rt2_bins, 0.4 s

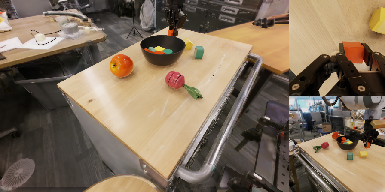R 667 -199 56, -1 -4 -100, -86 50 -1, 33. Camera 352 387 299, 46 -54 -70, -78 -63 -3

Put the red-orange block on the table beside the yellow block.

0 128 127 119 128 127 128 255
